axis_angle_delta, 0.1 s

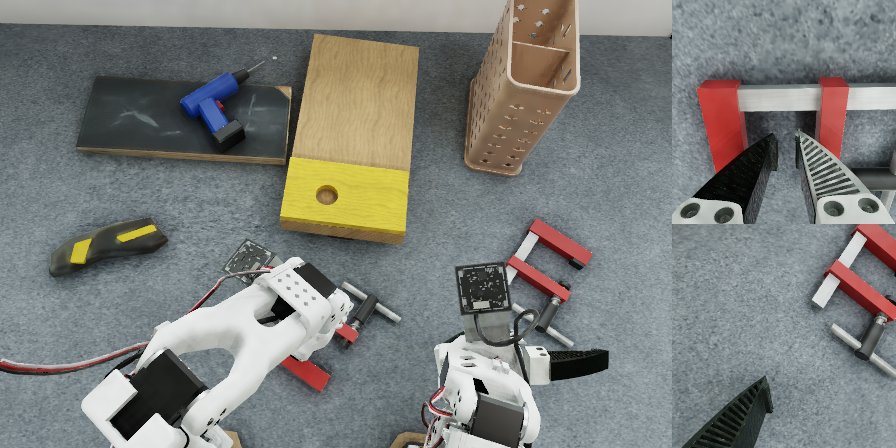R 128 -163 58, 55 -19 -81, 7 -96 27, 110. L 138 -1 16, 2 -3 -100, 85 -53 3, 9. Camera 3 5 560, 42 -3 -91, 3 -100 5

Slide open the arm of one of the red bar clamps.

left position: -0.2 0.2 -0.1; rotation: 0.63 0.74 -0.24 0.2; gripper: 0.8
